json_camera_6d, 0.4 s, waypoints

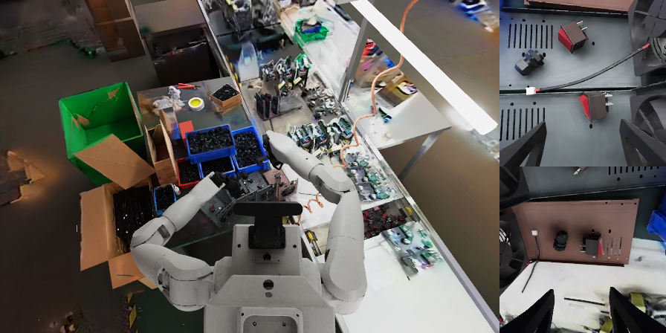R 148 -5 1599, 21 62 75, -36 -66 66, 49. L -42 130 1600, 57 31 76, 43 68 -60, 66. Camera 1475, -2 -55 -84
{"right": {"position": [0.148, -0.005, 1.599], "rotation": [-0.909, 0.409, -0.082, -0.358, -0.665, 0.655], "gripper": 0.049}, "left": {"position": [-0.042, 0.130, 1.600], "rotation": [0.699, -0.668, -0.256, 0.430, 0.678, -0.596], "gripper": 0.066}}

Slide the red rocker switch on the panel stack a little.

{"right": {"position": [0.149, -0.011, 1.593], "rotation": [-0.914, 0.398, -0.076, -0.349, -0.679, 0.646], "gripper": 0.050}, "left": {"position": [-0.040, 0.132, 1.600], "rotation": [0.692, -0.675, -0.256, 0.437, 0.674, -0.595], "gripper": 0.067}}
